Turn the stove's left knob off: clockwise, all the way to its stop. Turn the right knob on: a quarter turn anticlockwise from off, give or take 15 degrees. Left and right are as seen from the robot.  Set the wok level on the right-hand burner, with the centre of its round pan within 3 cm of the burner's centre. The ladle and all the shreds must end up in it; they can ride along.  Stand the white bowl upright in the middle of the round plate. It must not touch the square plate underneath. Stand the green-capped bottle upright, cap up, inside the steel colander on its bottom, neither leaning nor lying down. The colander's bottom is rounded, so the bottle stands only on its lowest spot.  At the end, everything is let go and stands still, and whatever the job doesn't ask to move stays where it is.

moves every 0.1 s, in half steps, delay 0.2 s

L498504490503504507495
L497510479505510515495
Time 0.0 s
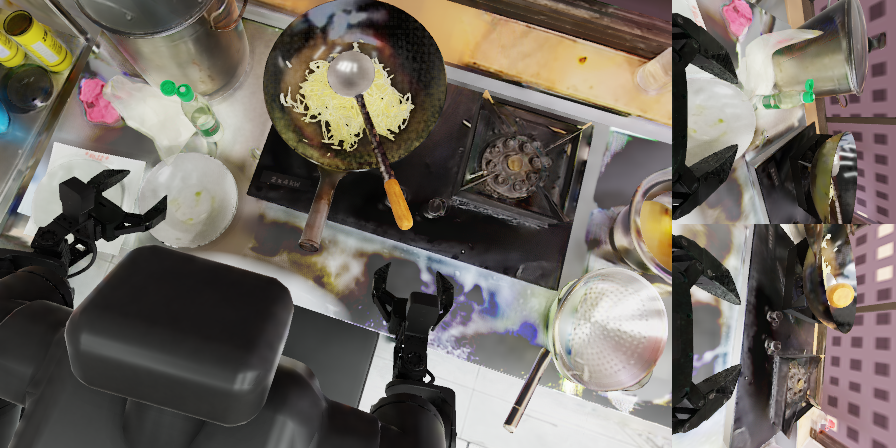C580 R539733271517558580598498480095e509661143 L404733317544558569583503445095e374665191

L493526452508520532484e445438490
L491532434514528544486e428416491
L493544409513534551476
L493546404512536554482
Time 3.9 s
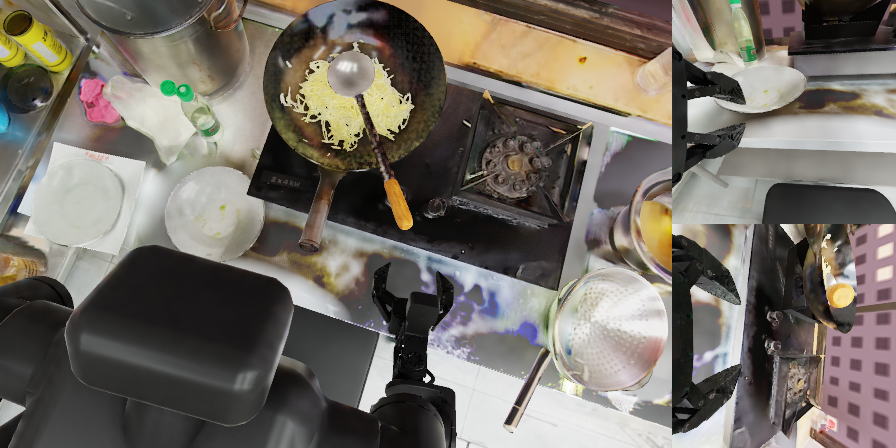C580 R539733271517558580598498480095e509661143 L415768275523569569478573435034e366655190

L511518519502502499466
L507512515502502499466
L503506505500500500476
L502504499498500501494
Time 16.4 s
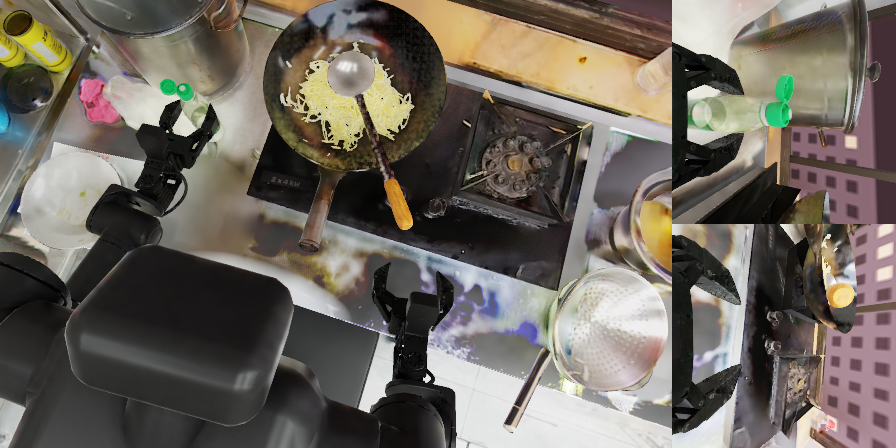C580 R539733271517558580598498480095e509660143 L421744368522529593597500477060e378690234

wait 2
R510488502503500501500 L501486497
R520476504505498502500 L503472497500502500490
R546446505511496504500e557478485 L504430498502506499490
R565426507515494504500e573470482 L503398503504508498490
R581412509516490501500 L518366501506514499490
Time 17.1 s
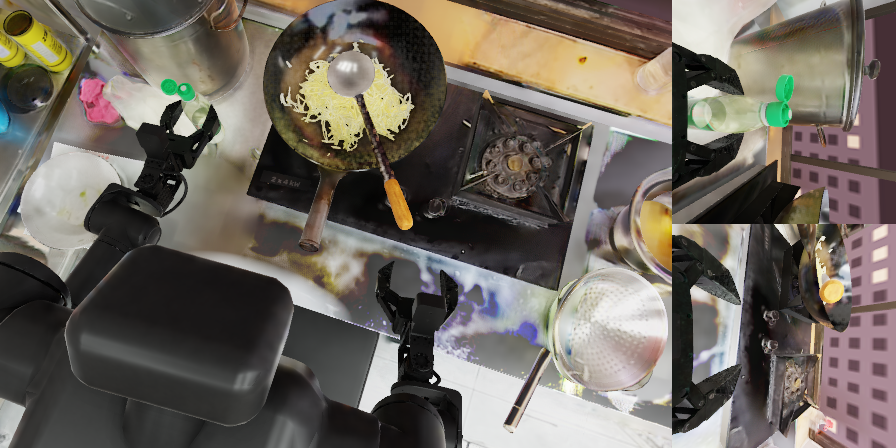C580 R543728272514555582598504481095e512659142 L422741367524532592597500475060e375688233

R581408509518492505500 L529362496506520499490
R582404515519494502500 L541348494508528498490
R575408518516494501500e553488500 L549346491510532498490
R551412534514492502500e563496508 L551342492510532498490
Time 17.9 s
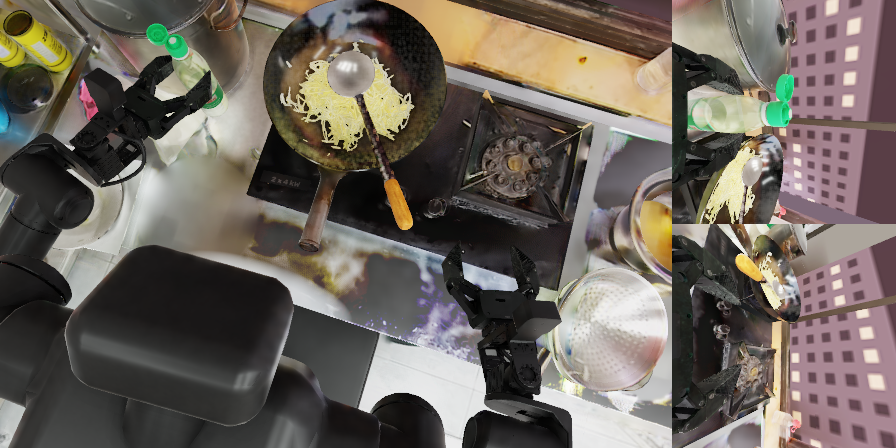C580 R564695283501537593599513494095e534657144 L439689362557527578581498442060e356675241

R447426595506486495500 L577376486513532499490
R433430595506484495500 L596404478509534500490
R434436590506484493500 L605420474511536504490
R427446580506484493500 L619444467511538504490
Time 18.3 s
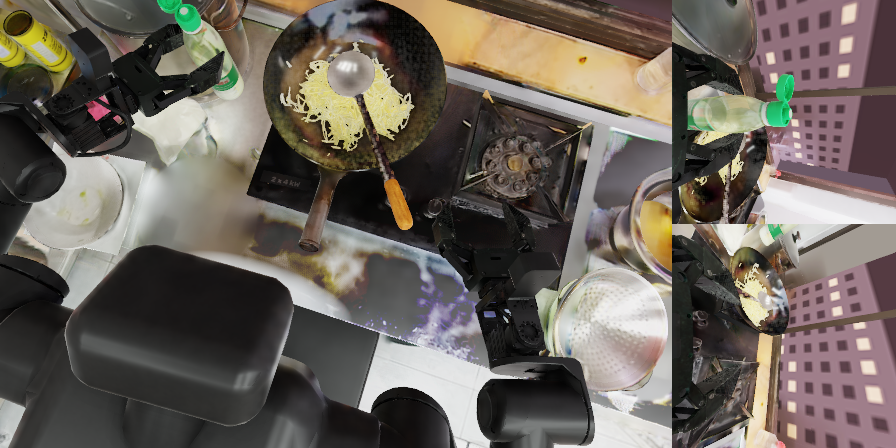C580 R554682300493535593599512503095e549663156 L455668358573525564566500424060e355672256

R423452573507484492500 L625460465511536504490
R418466560506484493500 L633474459509536505490
R415474550505484491500 L637476459509536505490
R415480546505486491500 L639476458509536505490
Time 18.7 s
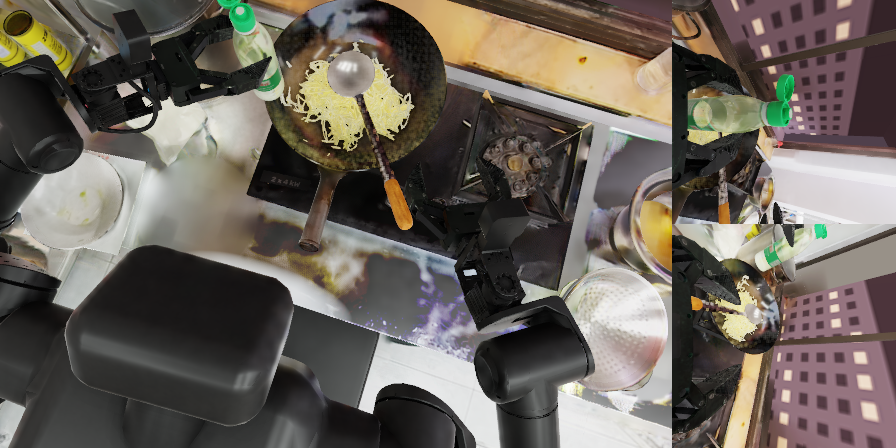C580 R539675314486533593599507513095e561668173 L479663350586526544544506410060e361669274

R413482545505486491500 L640476455509538505490
R415484541505486491500e519514584 L627474461508534503490
R422484540505486491500e512514583 L612476466508530503490
R443488529504490494500 L578480477505520502490
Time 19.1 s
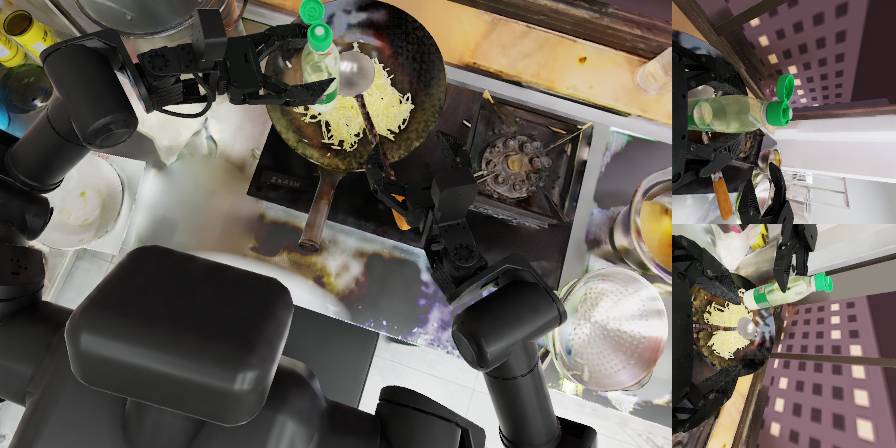C580 R522673322479532592598501521095e566671187 L506662341593529522520510402060e375669290

R464486521503494497500 L551482486504512500490e547496525
R483494510 L522486496504506498490
R494494505 L508486498
L502486504
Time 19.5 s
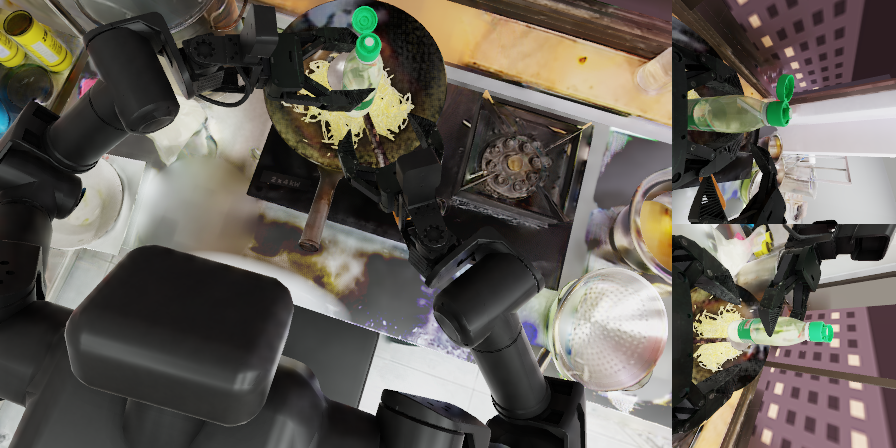C580 R514671326476532592596498526095e567673197 L517661337594530512509513401060e385668296

L502486504
L502486504
L501490502
L501494502
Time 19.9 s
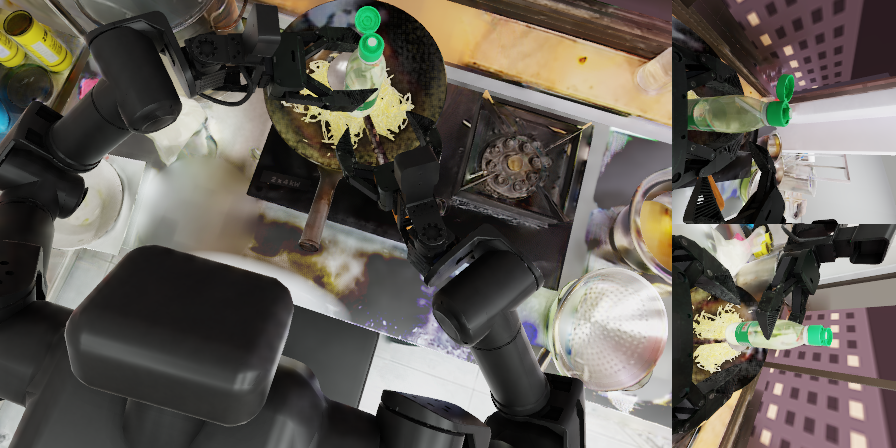C580 R514671326476532592596498526095e566674198 L517660338595530512509513401060e386668297

L500496500
hold
hold
hold
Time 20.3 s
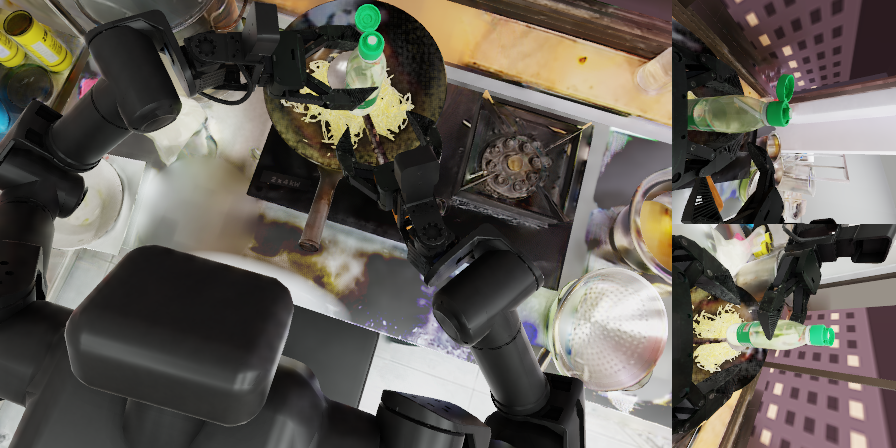C580 R514671326476532592596498526095e566674199 L517660338595529513509513401060e386668297

hold
R498504510
R496508520
R491514537498500501500
R486518551
R487516557
R484516556500500500500
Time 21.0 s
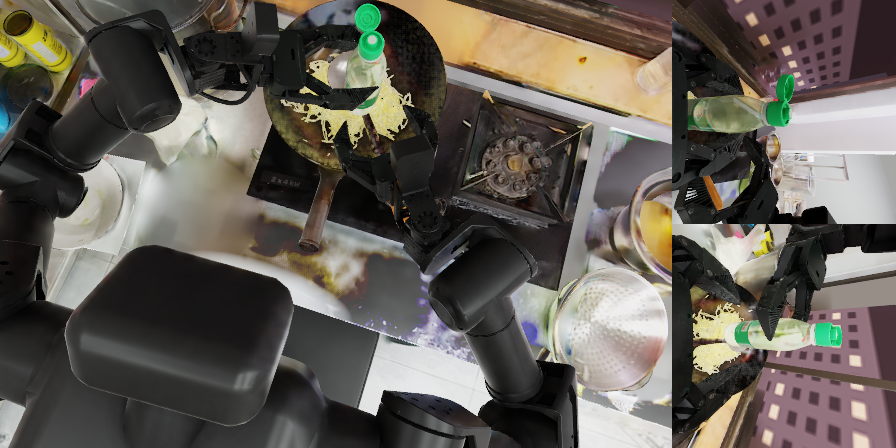C580 R513674333476533591597498526095e564676204 L517660338595529513509513401060e386668297

R483512550
R485510544
R490506531500498500460
R492502521500498500460
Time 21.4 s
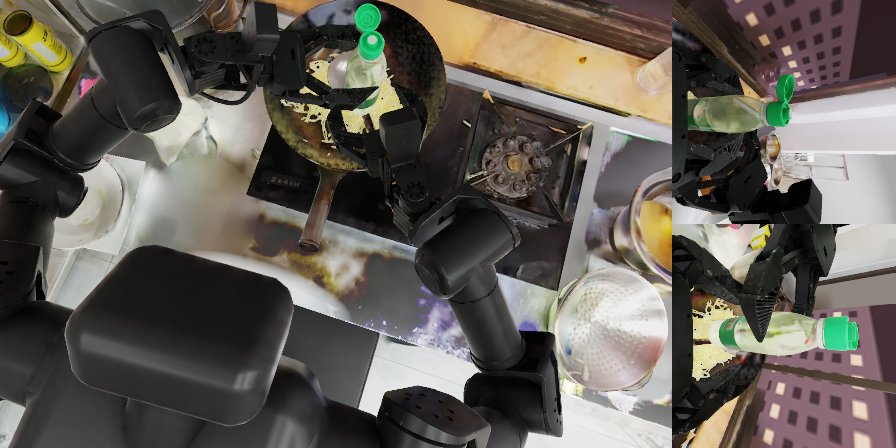C580 R510678343476534591597498526095e561678213 L517660338595529513509513401060e386668297

R499498512500500500460
R500500504500500500460
R501498502502500499460
R503498501502500499460
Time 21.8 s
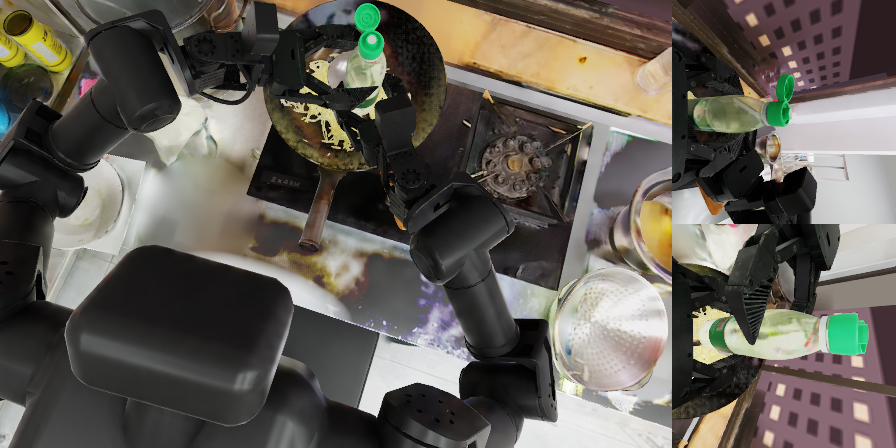C580 R509679345476534591596498527060e560678216 L517660338595529513509514401060e386668297

R503500501500500500460
hold
hold
L502502499500500500519
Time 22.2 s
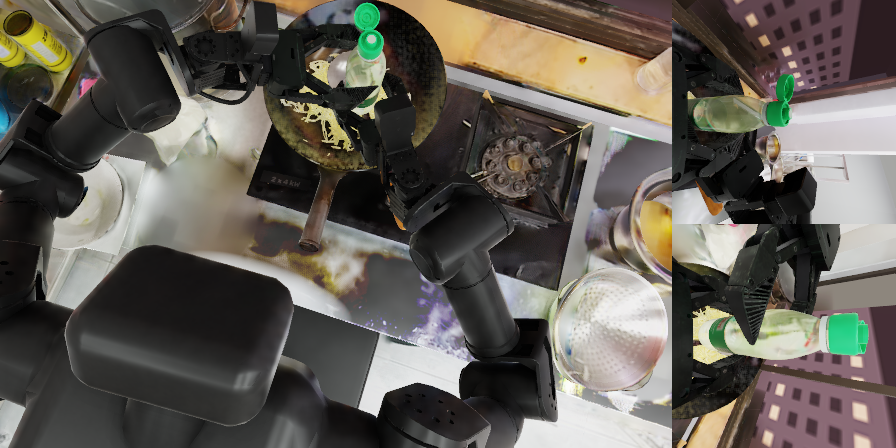C580 R509678345475534591596498527060e561678216 L517659338595529513509514401060e386668297

L502502499500500500519
L502500499500500500517
R500494500 L500502500499500503508
R497494499
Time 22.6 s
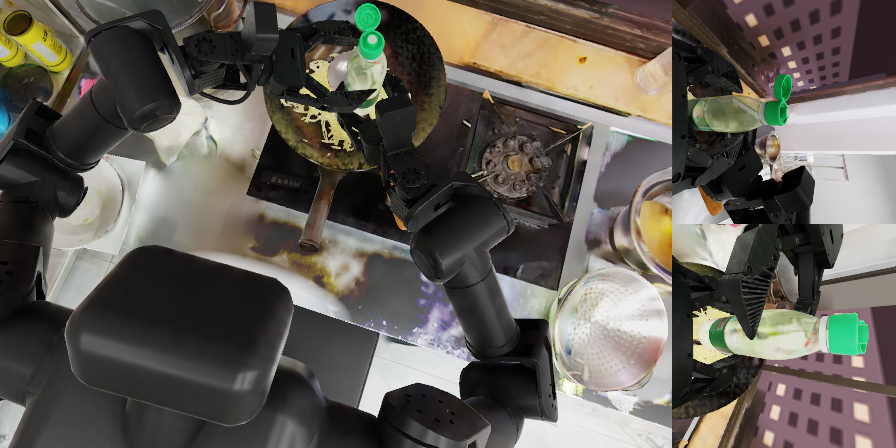C580 R510679345476534591596498527060e561678216 L518659338595529513509514401076e386668297

R497496499
hold
hold
L491498500
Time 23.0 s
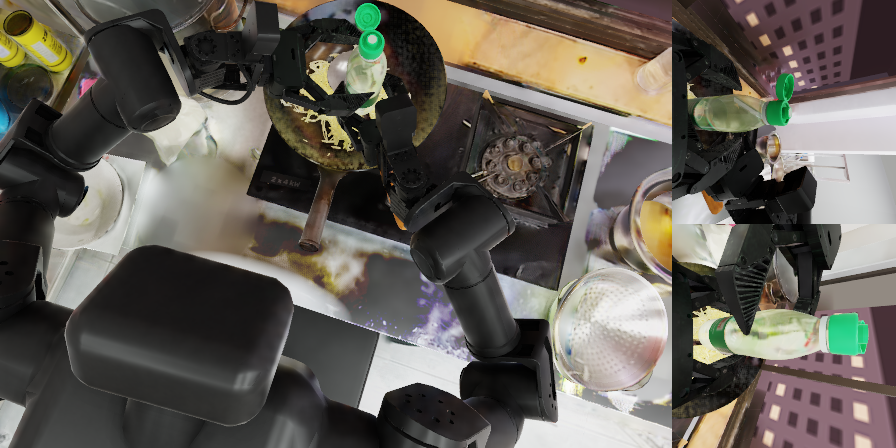C580 R509679345476534591596498527060e561678216 L518659338595530513509514401078e386668297

L481496498
R514498502 L459490497
R530500504 L441490496
R569500488500510500490 L427492503
R594502470500516500490 L420494508500496500500
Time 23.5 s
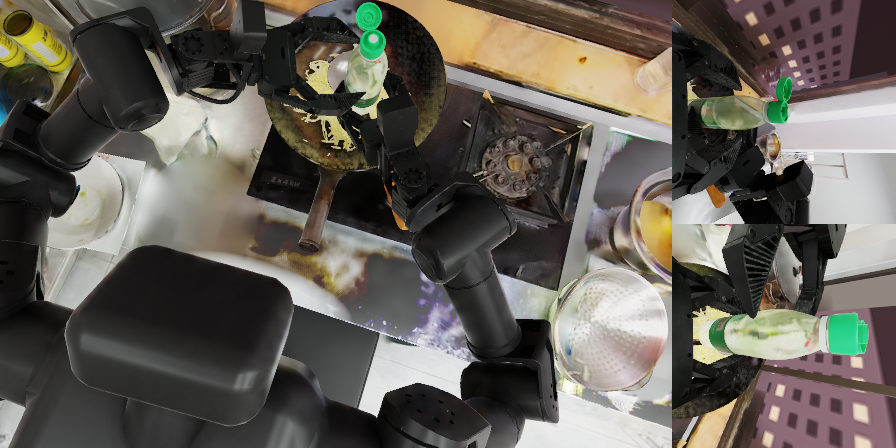C580 R511678346475534591596498527060e562677213 L511657337595529512508514401078e380666295

R615502443500524500490 L414500520
R623504423498532501490 L411506526
R625512412498534501490 L407512536498494501507
R622520411496534502490 L403516543496492502507e444488455
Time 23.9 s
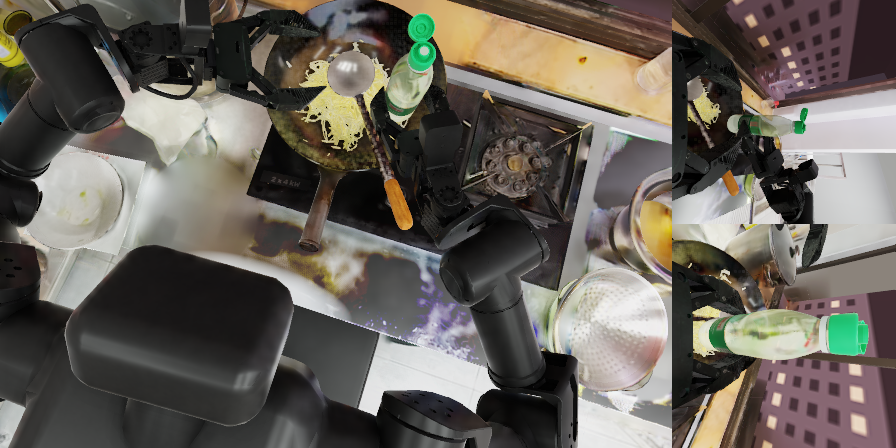C580 R533676337490532594599499511060e565674200 L495655339595529513509514401078e368663289

R619536405495536503490e463490381 L401518543496494502509e449488455
R617540404496536502490e446492384 L402516545498494501505
R613552402496536502490 L402518545498494501506
R611558401495536503490 L401518543496494502500
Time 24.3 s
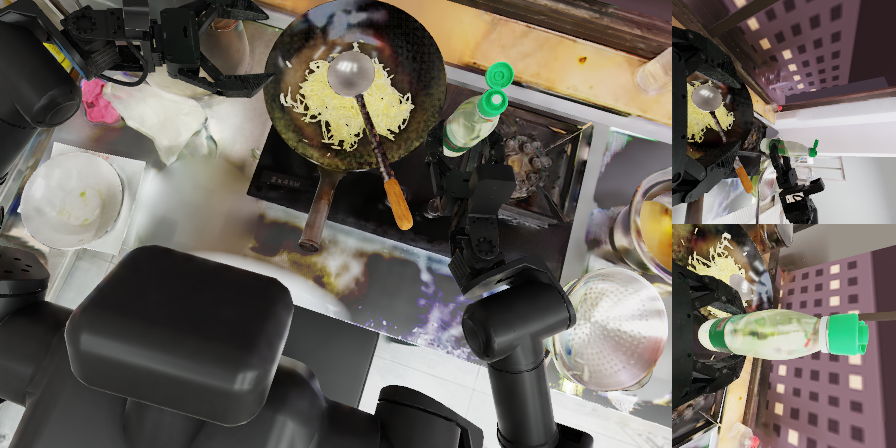C580 R558678320514532594599500486060e560671178 L476656347595528515512513402087e357660281

R607562398493534503490 L405518542496494502506
R607558398495532503490 L410514539498494501500
R608558395495530503490 L434514528
R607558393493528503490 L456512520
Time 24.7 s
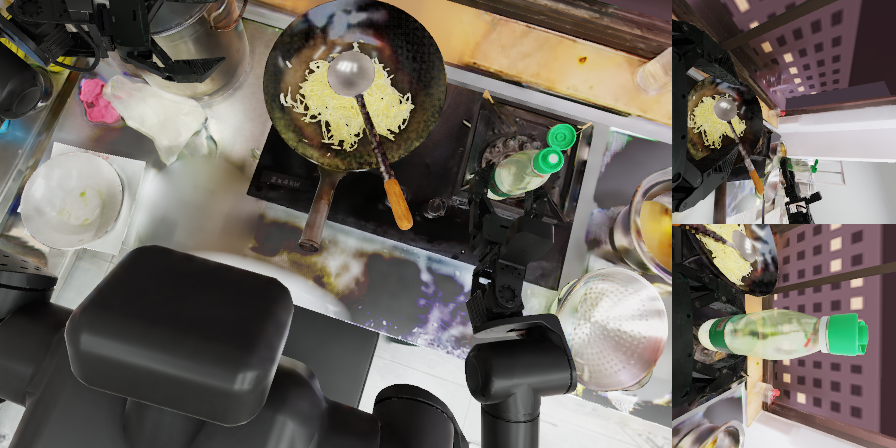C580 R580687301535533588593500463060e549668160 L458657355594528517514513402092e350656276

R607556393493524503490 L479508507
R607554393495520503490 L491506504
R606554392493520503490 L497504499
R606554390493520503490 L497504499
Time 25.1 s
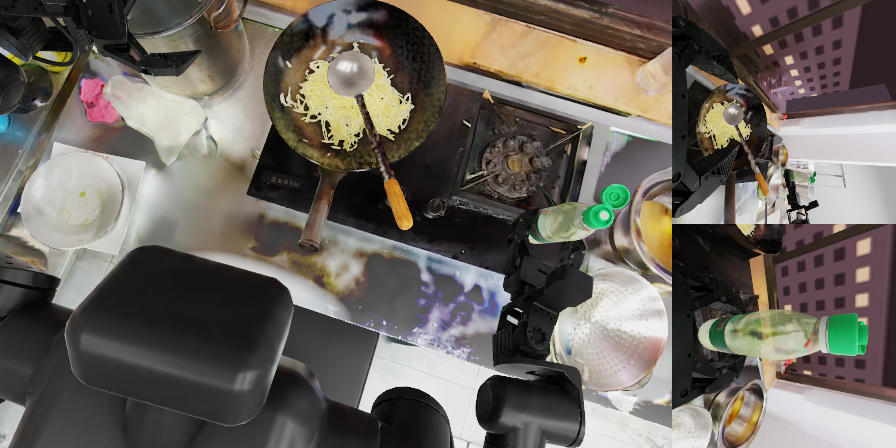C580 R601697282548536580586501449060e539664151 L453658357594528519516512402094e349655274

R605548392495518503490e474494486 L497504499
R606550390493518503490 L497504499
R606546392495518503490
R607544393495518503490
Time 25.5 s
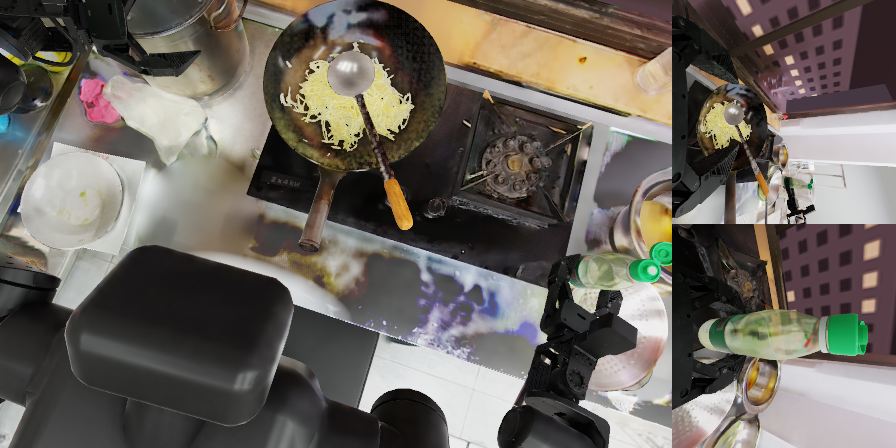C580 R621707261556540572579501439060e534662147 L453658357594529519516512402094e349655273

R598552402495516503490
R589550415496514502490
R566560439498510501490
R548568456498506501490
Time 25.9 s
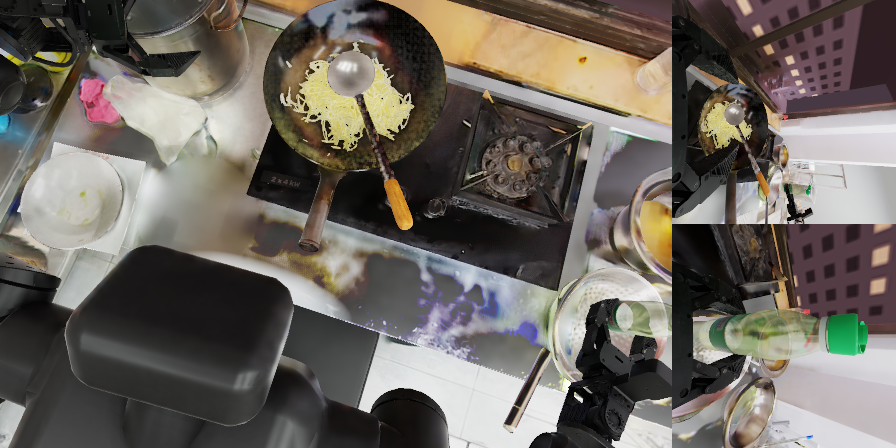C580 R640717241562544565572500431060e535663148 L453659357594529519516512402094e348655273

R525584478
R517588485
R510582493
R510570493
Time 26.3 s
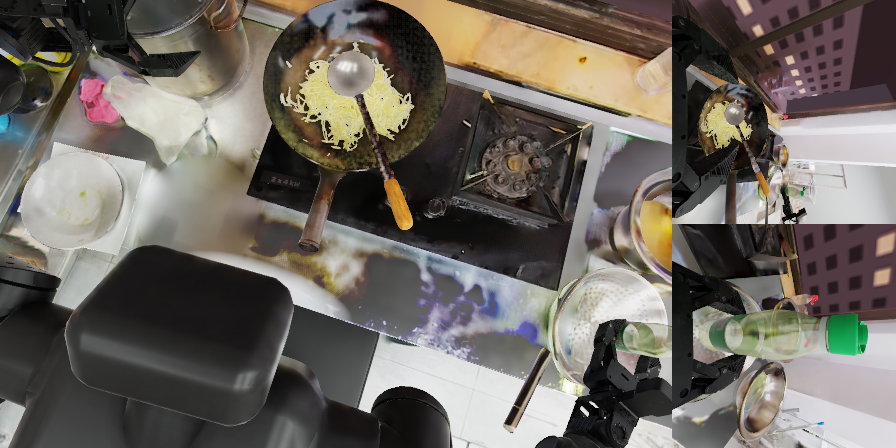C580 R648732234564544563570499429060e537668153 L453659357594529519516512402094e348655273

R508546498
R506532499
R503512503
R502504504
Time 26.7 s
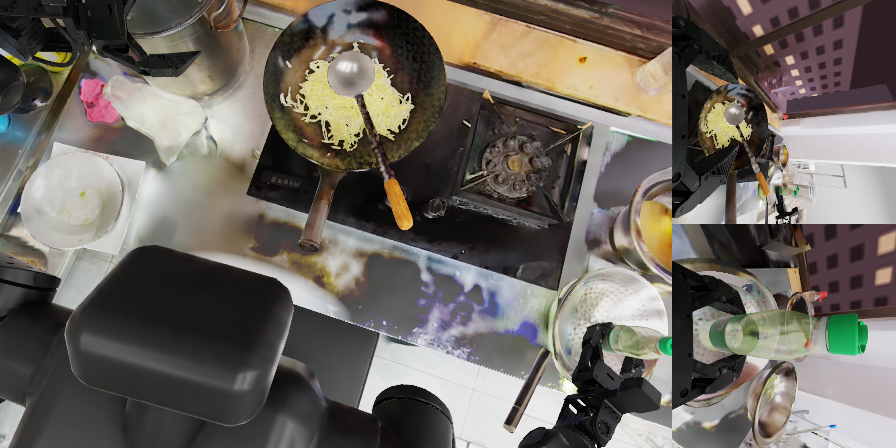C580 R649742233564544563570500428060e539672158 L453659357594529519516512402094e348655273

hold
hold
hold
hold
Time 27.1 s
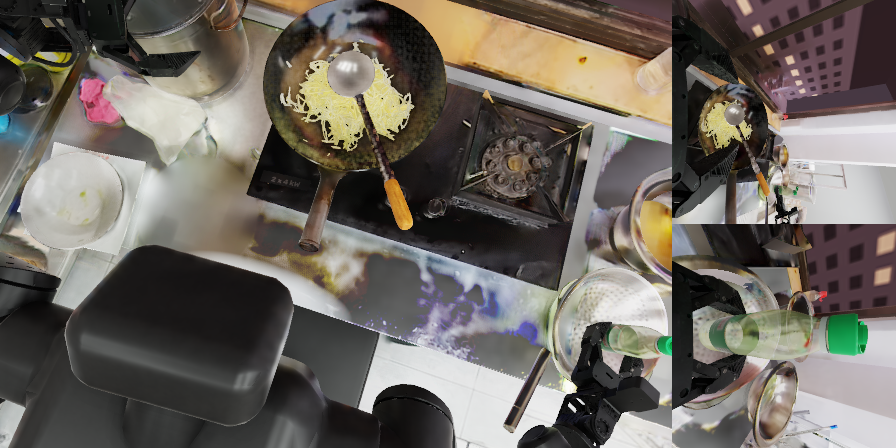C580 R649743233564544563570500428060e539673159 L453659357594529519516512402094e348655273

R500506500
R499514498
R498526496499500503490
R497534497
R497528499
R498522501501502502490
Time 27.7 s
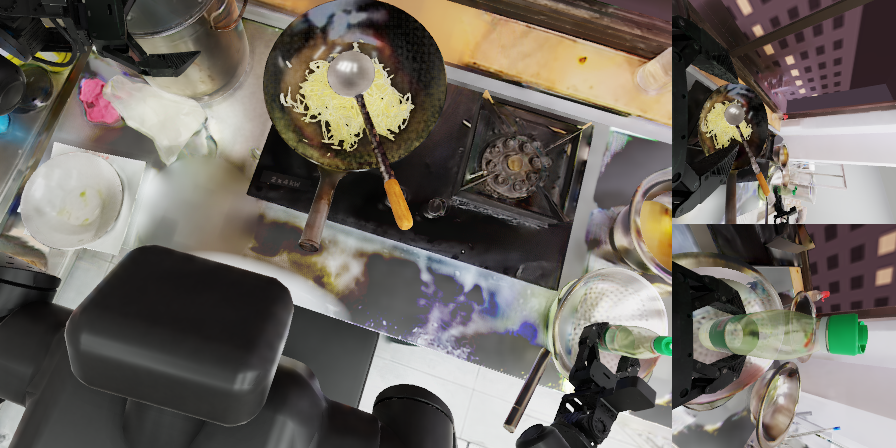C580 R649747232564545562570500429060e540674160 L453659357594529519516512402094e348655273

R500514500
R500510500
R500504500500500500528
R498502501500500500528
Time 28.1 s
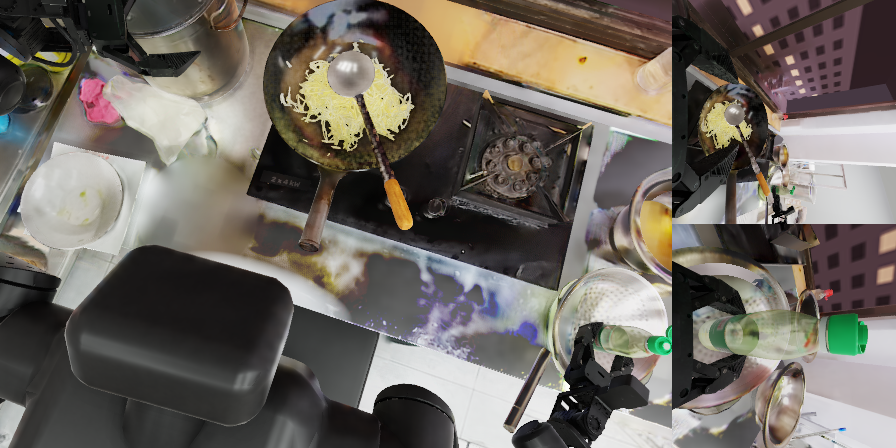C580 R649750232564546562570501428060e540675162 L453659357594529519516512402094e348655273

R498502501498500501526
R497504499498500501513
R497504497
R498504496
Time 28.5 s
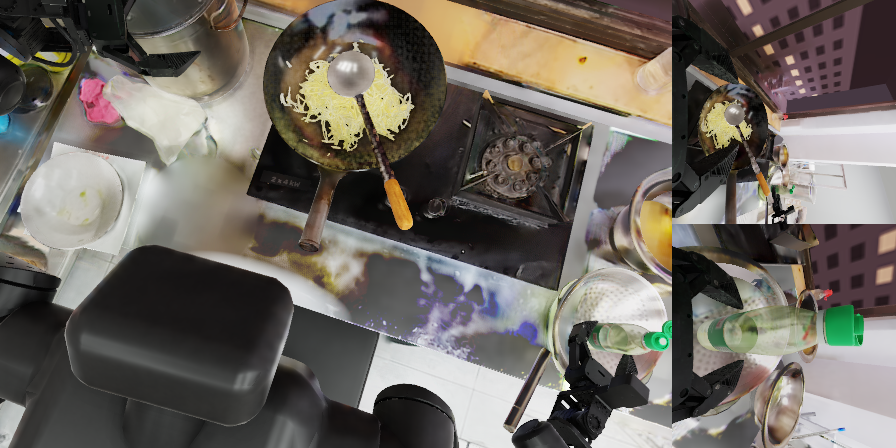C580 R649750233564545562570500428088e540676162 L453659357594529519516512402094e348655273

R498504496
R498504496
R499504498
hold
hold
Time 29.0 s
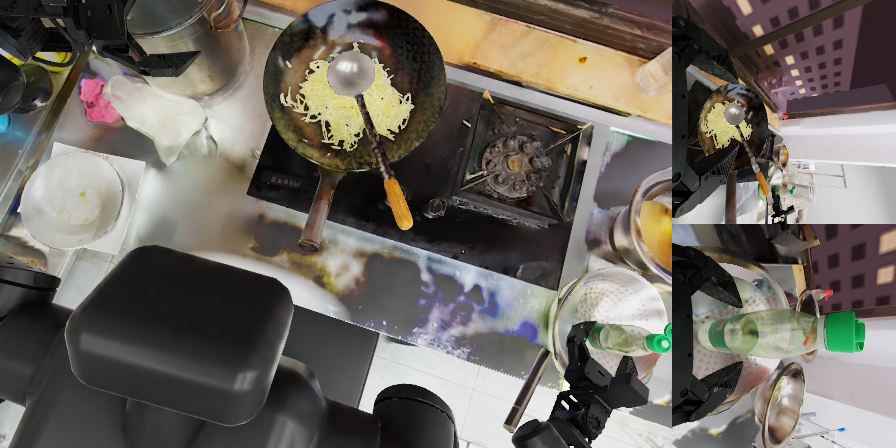C580 R649750233564546562570500428088e540675162 L453659357594529519516512402094e348655273

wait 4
R493494494
R485490487
R470480468
R459472453
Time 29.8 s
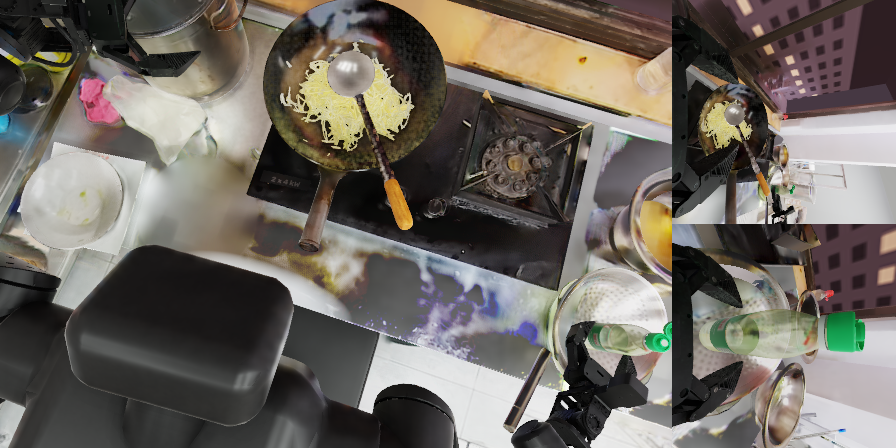C580 R648750232563546562570500429088e538674160 L453659357594529519516512402094e348655273

R449464451501500502500
R442458456499498503500
R425442495500492504500
R412428529501486506500
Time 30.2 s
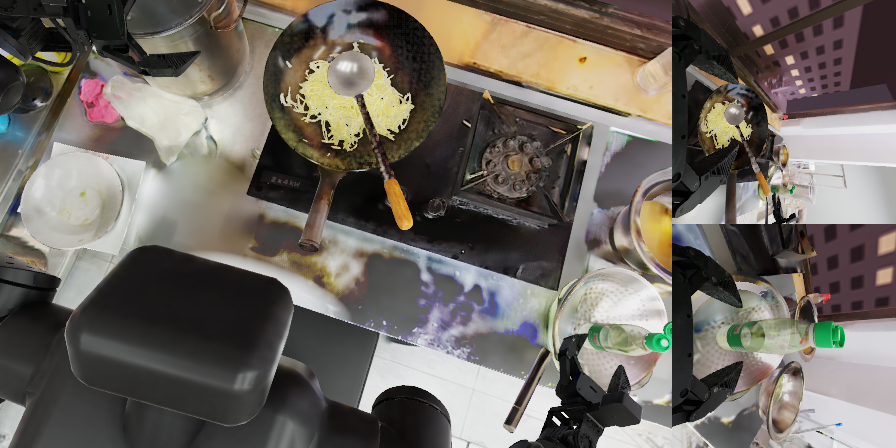C580 R638742225563546563571501429088e531668151 L453659357594529519516512402094e348655273

R404418555503484507492e481428445
R403416558502484508492e492422449
R397420563500480509489
R401416563502480508493
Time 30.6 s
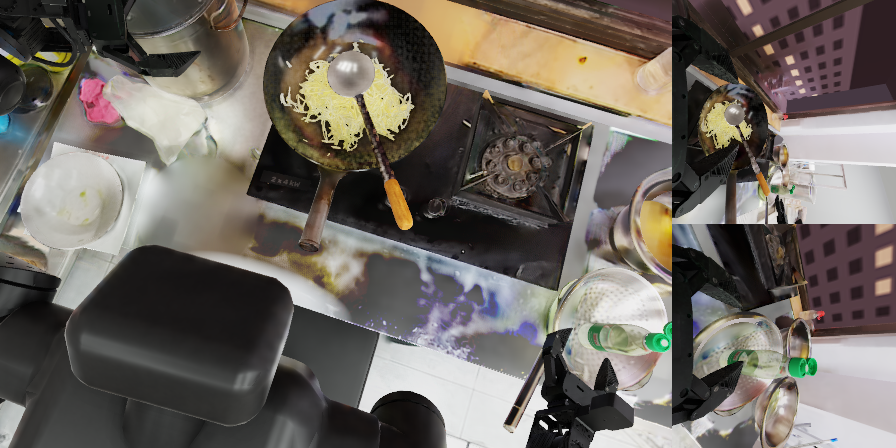C580 R620727235554548569577507436083e525657142 L453659357594529519516512402094e348655273

R405416566503482507493
R406418568503484507500
R411426579504484505495e516462488
R415430588505486502500e527478496
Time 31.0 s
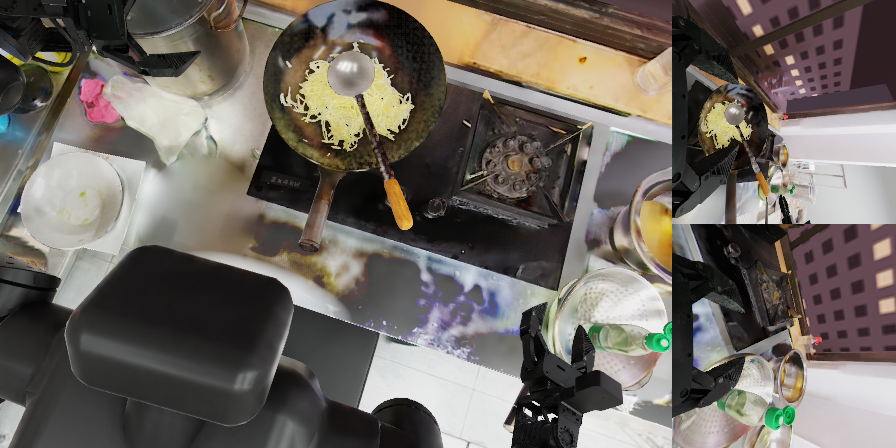C580 R600711249542550576583513446074e526647136 L453659357594529519516512402094e348655273

R415440598509486500500
R416444609513486499500
R420448618514488498500
R421446625514490496500
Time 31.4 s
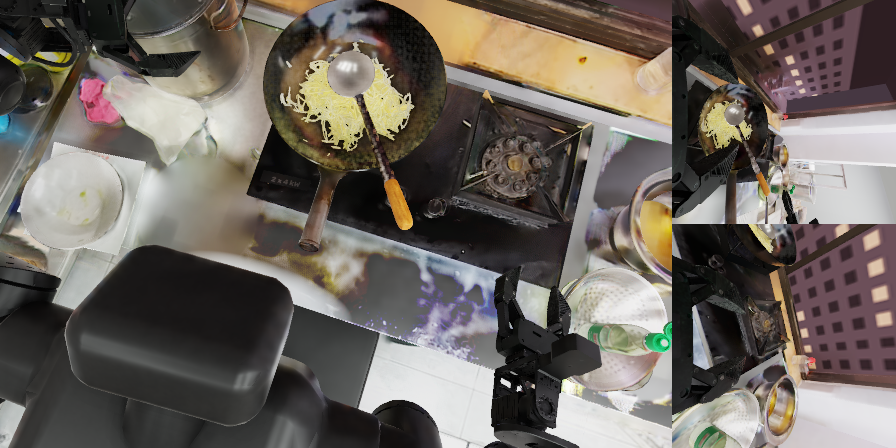C580 R585700267535546582587515454071e531647138 L453659357594529519516512402094e348655273

R422446626515490495500
R421442629518488496500
R414448619514488498500
R406450612513488499500
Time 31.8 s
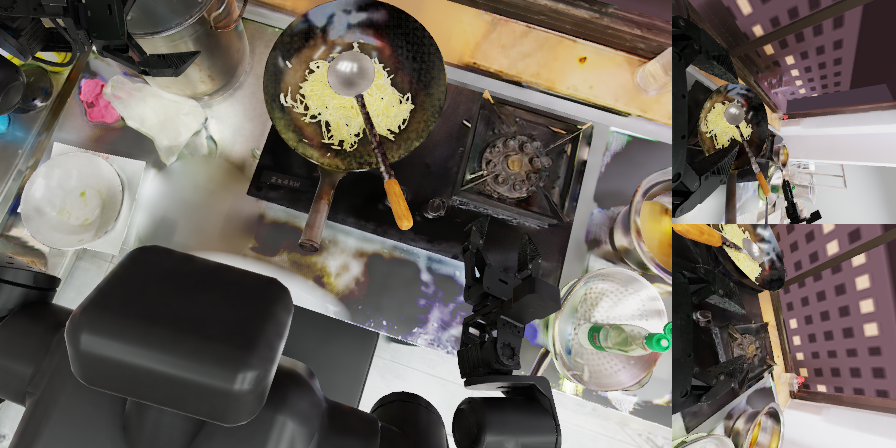C580 R570692290532539587590517459071e541660149 L453659357594529519516512402094e348655273

R391458592508490498500
R381464577504490500500
R365472560501490502500
R360478549497492503500
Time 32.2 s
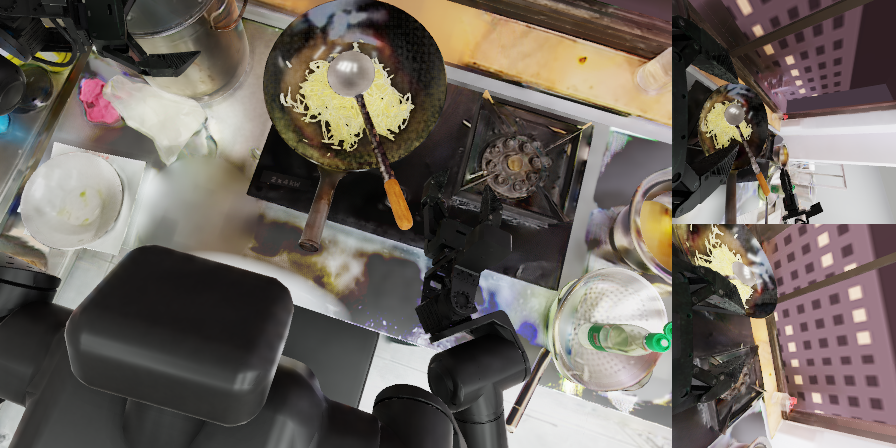C580 R550686307528536589592516465071e547674167 L453659357594529519516512402094e348655273

R354484541496492506500
R356484540496492506500
R376506526490492507500e443546590
R393522516486494509500e449532570
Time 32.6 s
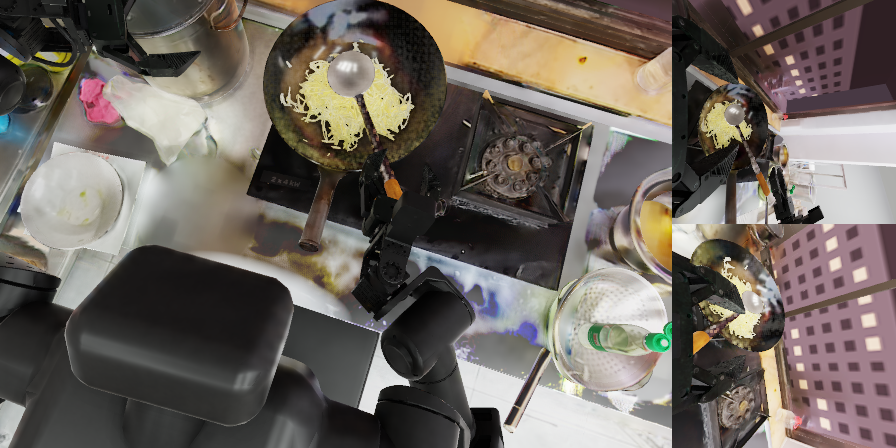C580 R523686314524542587593515467071e541686185 L453659357594529519516512402094e348655273

R415546502481494511500
R423560491477494513500
R441564486476496511500
R439562486476496511500
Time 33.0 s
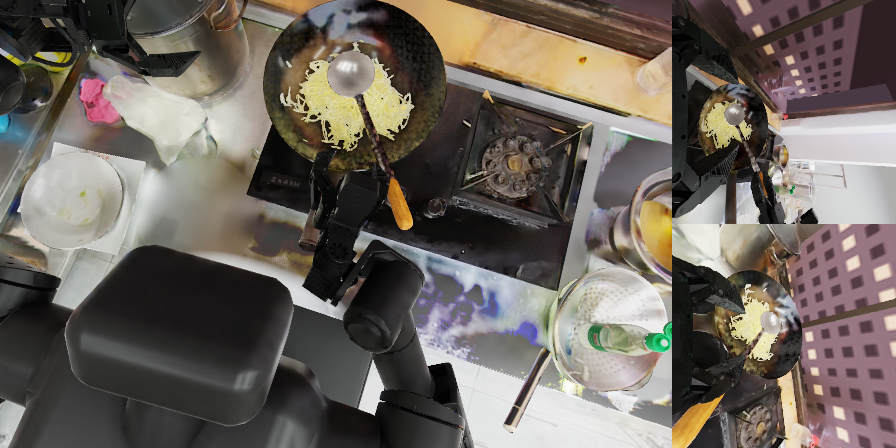C580 R506696314518555581593517468071e531692196 L453659357594529519516512402094e348655273

R456546491484498508500
R470528496492498506500e501502513
R488512497e512500508
hold
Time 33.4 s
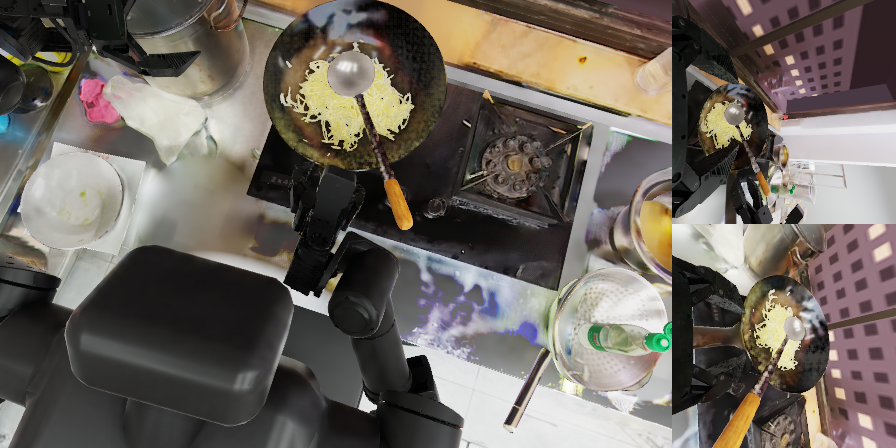C580 R496706312513566574593518468071e524694198 L453659357594529519516512402094e348655273

hold
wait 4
R500508500496498502500
R499518498490498502500
R503534497488500503500
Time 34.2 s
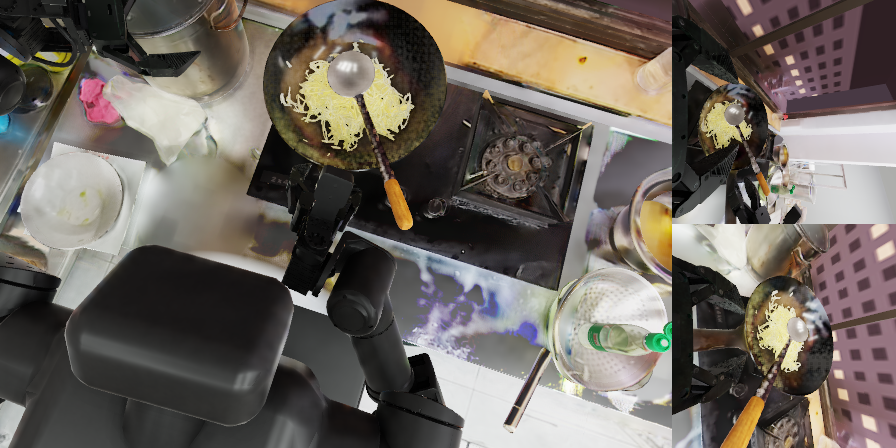C580 R495706311511567574593519469071e526693199 L453659357594529519516512402094e348655273

R500540496491498504500e516498501
R501542493495500503500e525496493
R501538493
R497528493497498499460
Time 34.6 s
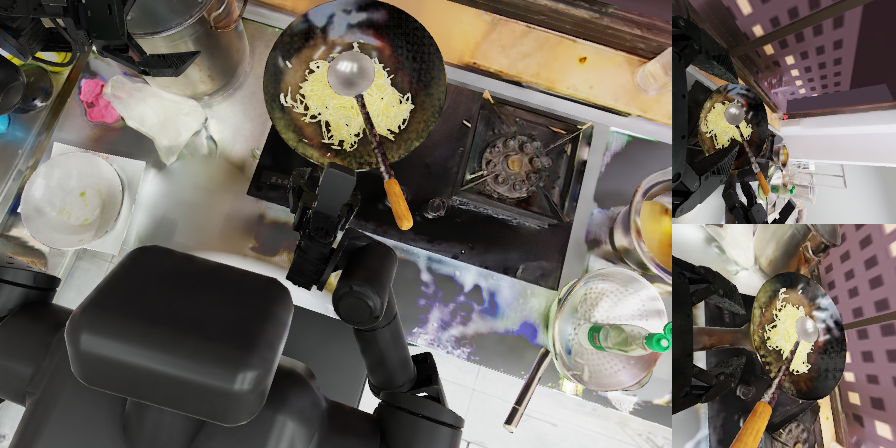C580 R496713311510571570593519468071e527693199 L453659357594529519516512402094e348655273

R498522492497498499460
R500512496498500501460
R500508496498500501460
R500506496497500499460
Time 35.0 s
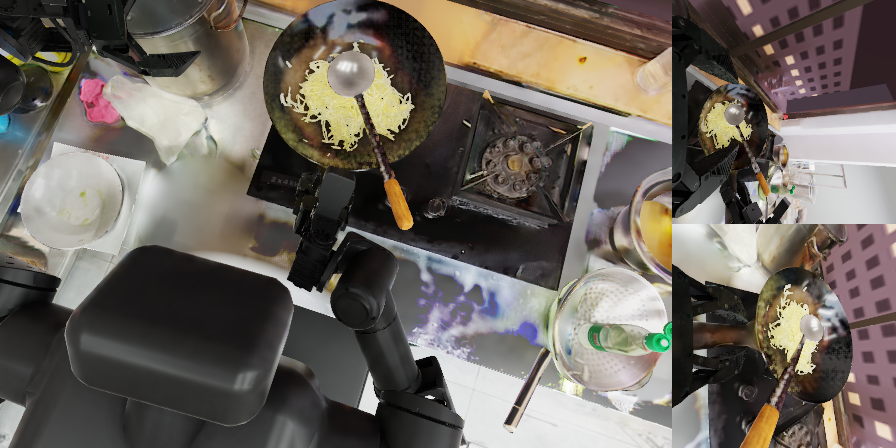C580 R496716310509571570593518469045e529693197 L453659357594529519516512402094e348655273

R500506496497500499460
R501506497497500499460
R501506497
R501506497
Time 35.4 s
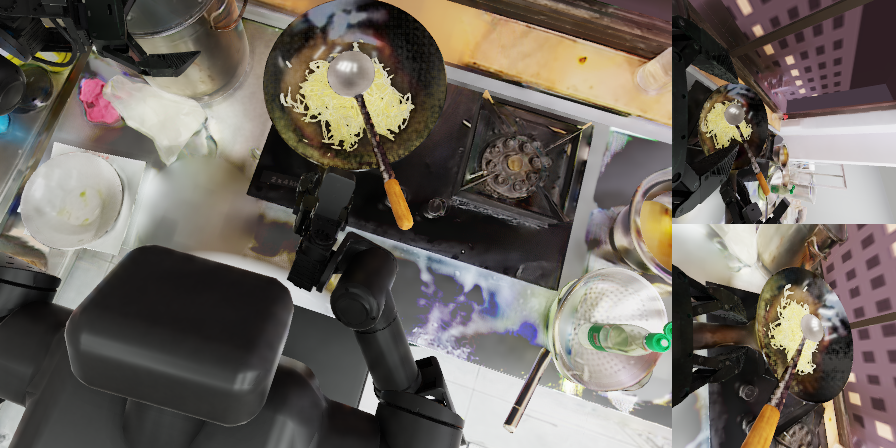C580 R495717310509571569593518469043e529693197 L453659357594529519516512402094e348655273

R502504499
hold
hold
hold
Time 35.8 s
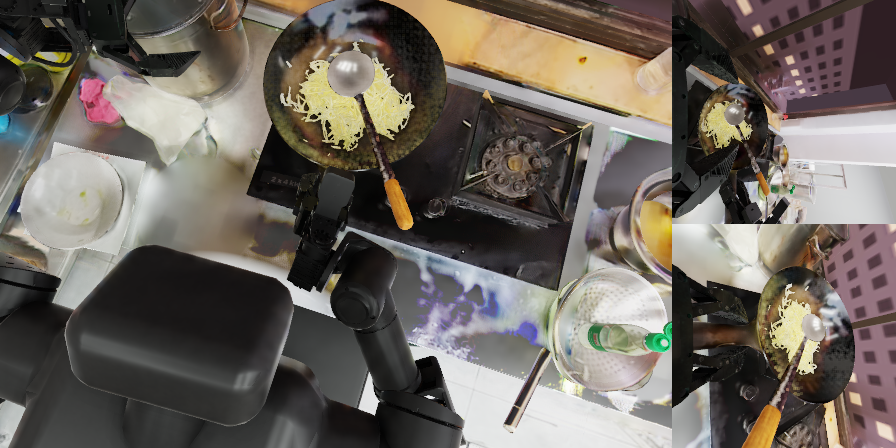C580 R495717310509572569593518469042e529693198 L453659357594529519516512402094e348655273

hold
R502494499
R504488498501500502490
R509468500503496503490
R513450500503494503490
R517434503506492504490
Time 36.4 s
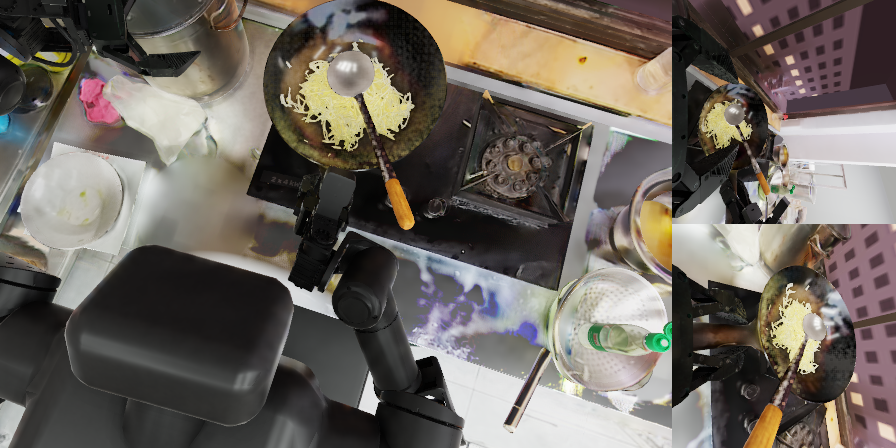C580 R496716309508573568594518470040e530693198 L453659357594529519516512402094e348655273

R519424509509492505490e541492527
R517426514511496504490e541492527
R515428522514498502490
R509442524513500500490
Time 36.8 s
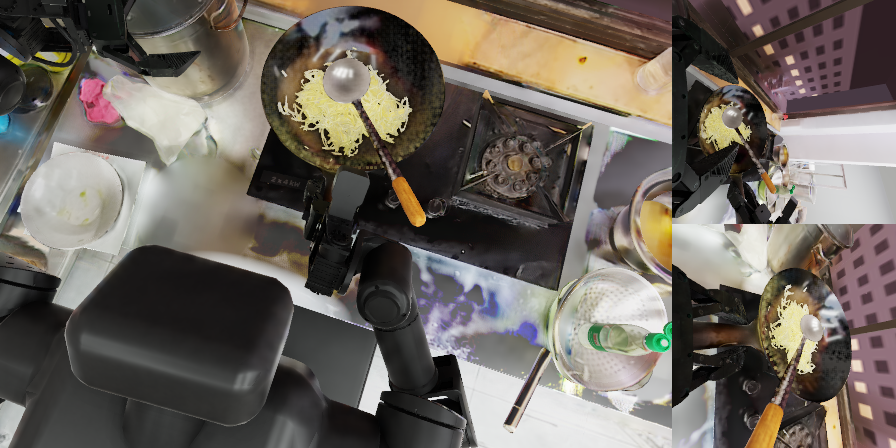C580 R498711306502575566595520475040e535692200 L453659357594529519516512402094e348655273

R503454521513500500490
R499460516512500501490
R496462515510500502490
R496462515510500502490
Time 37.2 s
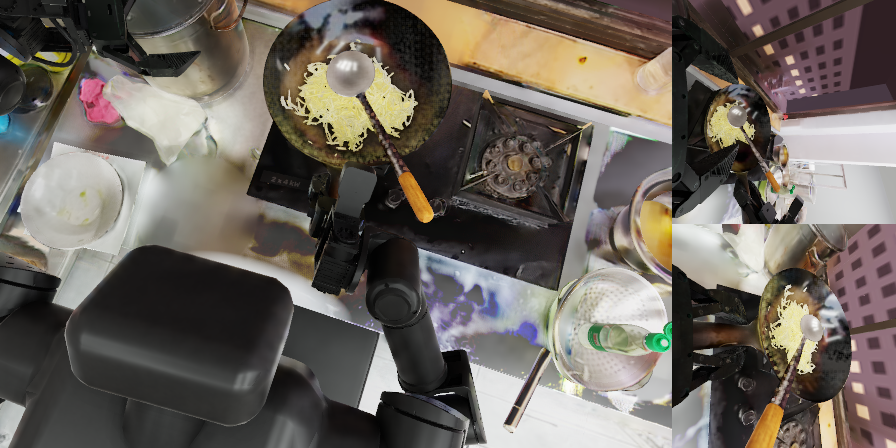C580 R500708307502574567595519475040e537691201 L453659357594529519516512402094e348655273

R497462517512500503490
R498468514510500502490
R501484506
R502496504
